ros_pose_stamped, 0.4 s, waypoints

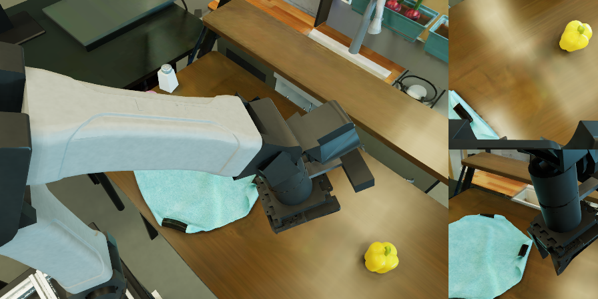R 281 -111 95, 34 -19 -92, -47 -88 1, 43. Camera 68 -212 619, 37 41 -83, 74 -67 0
pose: {position: {x: 0.2814, y: -0.1114, z: 0.0952}, orientation: {x: 0.951, y: -0.238, z: 0.190, w: 0.051}}
gripper: {position: 0.0434}

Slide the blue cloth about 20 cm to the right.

pose: {position: {x: 0.2435, y: -0.0509, z: 0.0872}, orientation: {x: 0.966, y: -0.175, z: 0.189, w: 0.038}}
gripper: {position: 0.0433}
